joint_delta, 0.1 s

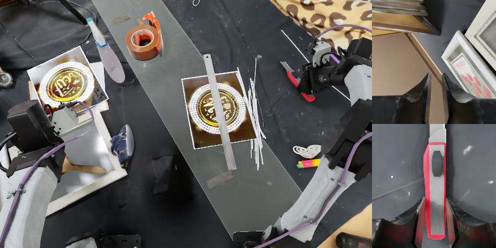R joints -28 139 114 -42 -29 -43, 500 -426 25, 53 27 -80, 38 -92 -6, 29. L joints 17 74 43 -8 -30 80, 291 442 168, 49 68 -55, -48 -31 -82, 15. Camera 77 2 762, 37 -1 -93, -3 -100 0

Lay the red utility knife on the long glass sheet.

R536375384605511534471 L500500500500500500501
